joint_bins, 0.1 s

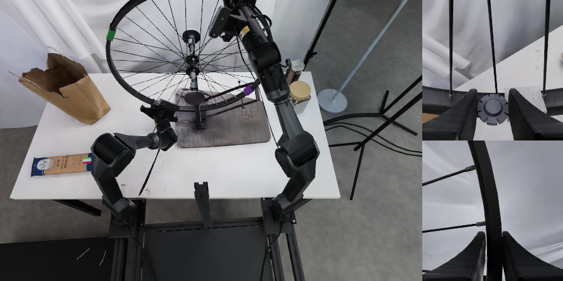R joints 28 98 -129 -19 31 -50, 440 -99 630, 94 33 10, 5 -42 90, 13. L joints -41 106 -47 -71 -60 79, 422 190 186, 92 30 -23, 7 -74 -67, 28. Camera -192 -48 1021, 46 1 -89, -2 -100 -2

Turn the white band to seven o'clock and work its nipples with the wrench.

128 128 128 128 128 128 23 127 131 126 126 123 127 0
